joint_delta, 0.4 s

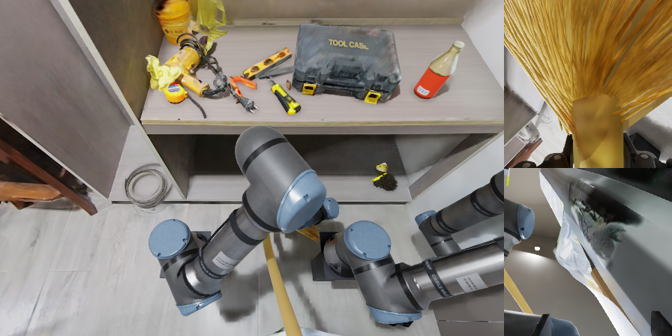R joints -164 -139 -132 -107 78 -17, -170 -362 -294, -46 84 29, -87 -35 -34, 88. L joints -148 -131 -120 -53 120 -13, 189 -20 -465, 15 68 -72, -76 -38 -52, 45. Camera -193 35 622, 50 1 -87, 1 -100 -1

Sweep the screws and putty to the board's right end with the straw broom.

L500516450528493489460
